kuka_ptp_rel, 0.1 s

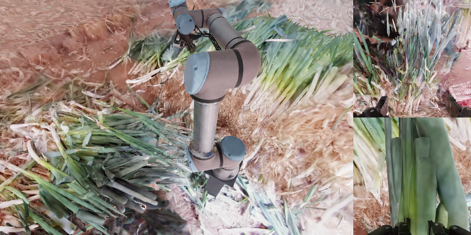R joints 41 -78 83 -99 -107 -104, 431 -864 726, -17 -24 -96, -82 58 0, 24. L joints 71 -127 111 -104 -81 -15, 376 503 854, 52 -2 -85, 3 100 0, 88. Camera 24 8 1361, 30 -52 -80, -87 -50 0

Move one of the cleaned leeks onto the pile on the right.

R: PTP_REL {A1 -2.44, A2 0.66, A3 -1.18, A4 -0.84, A5 0.42, A6 -4.53}
R: GRIP(0.0)
